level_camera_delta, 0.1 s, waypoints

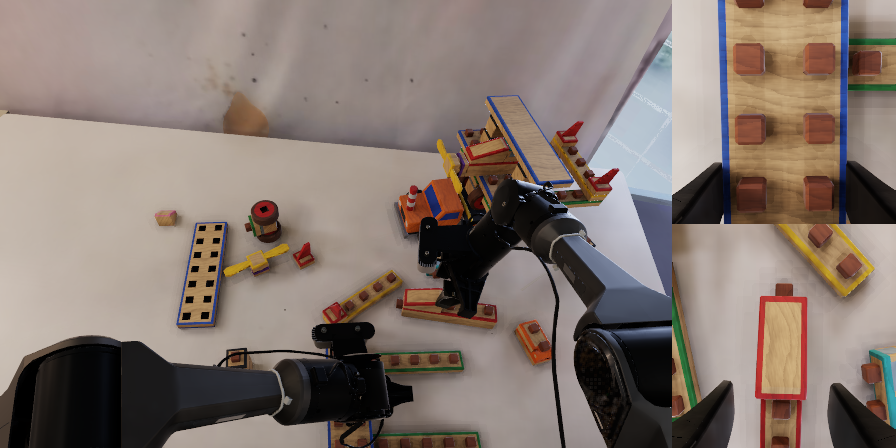R 176 642 363, -26 97 2, 15 2 99, 49. L 18 685 200, -2 97 23, 100 1 4, 63. Camera 733, 0 79 61, 100 0 0

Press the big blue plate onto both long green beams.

R500500499501501501501 L501498502502501499459
